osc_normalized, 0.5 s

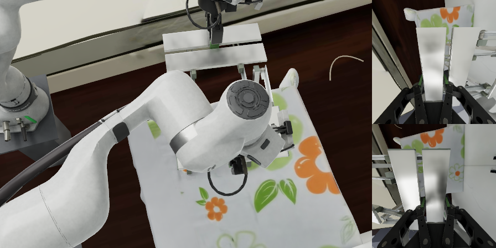R 541 -149 442, 2 -1 -100, -13 -99 0, 56. L 593 162 396, -5 -29 -96, -16 -94 29, 56. Camera 375 -351 1439, 8 28 -96, 96 -27 0

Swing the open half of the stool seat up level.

[-0.009, -0.070, -0.045, -0.064, 0.006, 0.003, 0.64, -0.055, -0.365, -0.005, 0.101, -0.016, -0.002, 0.65]
